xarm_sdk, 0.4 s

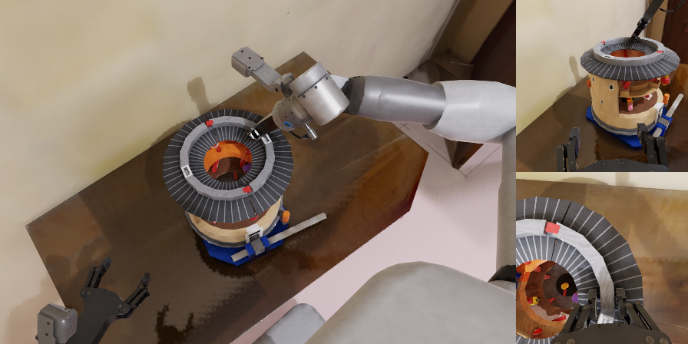R 482 -248 256, 51 5 -86, 10 -100 0, 24. L 403 122 247, 48 -86 -17, -87 -49 0, 72. Camera 130 48 901, 37 -31 -88, -65 -76 0
right.set_servo_cartesian([481.9, -247.8, 256.0, 179.8, -30.9, 5.7])
right.set_gripper_position(279)
left.set_servo_cartesian([403.0, 122.0, 246.8, -179.4, -80.1, -61.5])
left.set_gripper_position(843)

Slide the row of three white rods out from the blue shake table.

right.set_servo_cartesian([471.4, -249.8, 282.9, 179.6, -30.8, 5.8])
right.set_gripper_position(288)
left.set_gripper_position(850)
